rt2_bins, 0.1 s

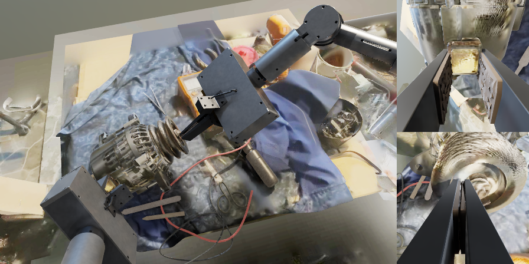R 475 129 129, -10 75 -66, 99 13 -1, 0. L 412 303 113, 69 -2 -73, -69 -34 -64, 20. Camera 196 187 647, 47 -13 -87, -26 -97 0

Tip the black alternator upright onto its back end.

0 133 121 123 128 128 127 255 128 129 128 126 128 127 255
